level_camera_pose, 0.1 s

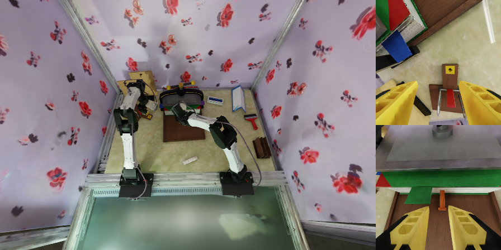R -43 881 598, -9 71 69, 99 2 10, 32. L -281 874 647, 16 98 7, -42 13 -90, 71. Camera 963, 0 86 50, 100 0 0
R489720400491571569599502510032 L430718412516598507458513410071

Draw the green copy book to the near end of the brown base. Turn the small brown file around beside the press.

R490721400495572570600499508032 L427722407518598496463503407072
